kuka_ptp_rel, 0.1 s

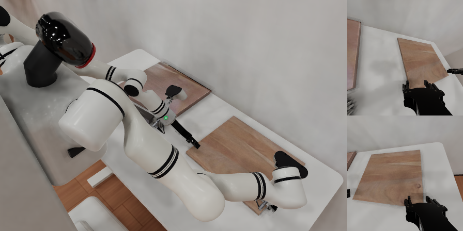R joints 17 91 -62 -41 52 71 -42, 356 -473 44, 34 17 -92, -1 -98 -18, 59. L joints -59 -128 132 51 -39 -36 -51, 381 -153 53, 33 -53 -78, -29 -85 44, 59. Camera -174 -562 894, 52 47 -71, 68 -73 1

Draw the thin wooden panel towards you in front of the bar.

R: PTP_REL {A1 0.34, A2 0.39, A3 0.00, A4 1.48, A5 0.00, A6 -1.07, A7 -0.89}
L: PTP_REL {A1 -1.37, A2 -0.03, A3 2.19, A4 -2.22, A5 -2.02, A6 2.19, A7 -0.58}
